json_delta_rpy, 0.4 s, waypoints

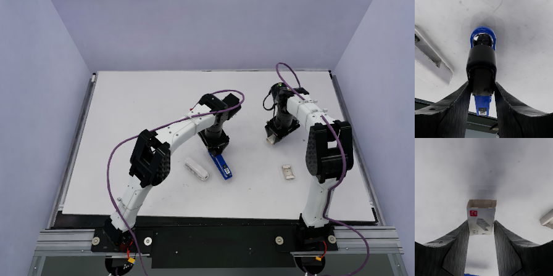R 374 -243 50, 9 -13 -99, -81 -59 0, 33. L 306 -13 75, 9 6 -99, 46 -89 -1, 30. Camera -157 10 951, 51 1 -86, -1 -100 -1

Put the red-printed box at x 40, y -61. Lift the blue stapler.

{"right": {"position": {"x": 33.0, "y": -52.6, "z": -21.9}, "rotation": {"roll": 0.7, "pitch": 1.5, "yaw": 2.4}, "grip": 0.24}, "left": {"position": {"x": 2.7, "y": -0.5, "z": -21.4}, "rotation": {"roll": 0.6, "pitch": -1.3, "yaw": 3.9}, "grip": 0.20}}
